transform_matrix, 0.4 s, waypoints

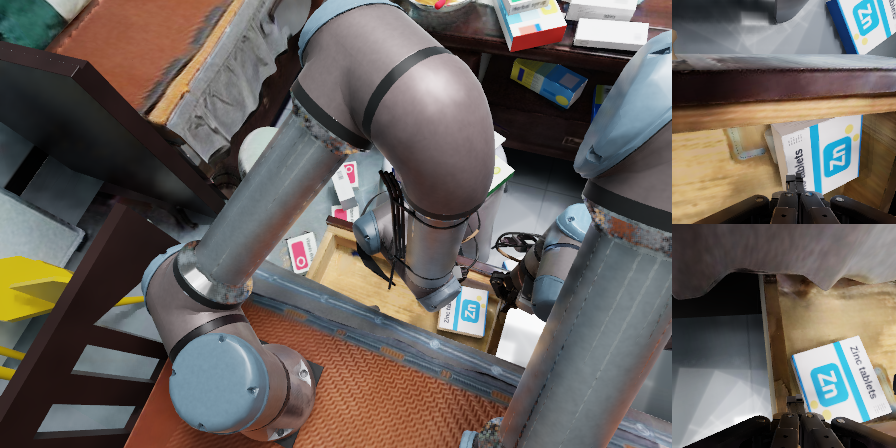R 333 -86 236, -28 18 -94, 14 98 15, 0. L 325 49 210, -39 -26 -88, 2 -96 28, 1. Camera 66 -2 1217, 30 32 -90, 38 -91 -19
right matrix: -0.949 0.141 -0.283 0.333 0.092 0.979 0.181 -0.086 0.302 0.146 -0.942 0.236; gripper: 0.000
left matrix: 0.921 0.018 -0.390 0.325 -0.092 -0.961 -0.261 0.049 -0.379 0.276 -0.883 0.210; gripper: 0.001

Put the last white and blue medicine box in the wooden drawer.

right matrix: -0.818 0.565 -0.113 0.382 0.498 0.792 0.354 -0.153 0.290 0.233 -0.928 0.207
left matrix: 0.805 -0.450 -0.388 0.443 -0.494 -0.869 -0.018 -0.050 -0.329 0.206 -0.922 0.250; gripper: 0.000
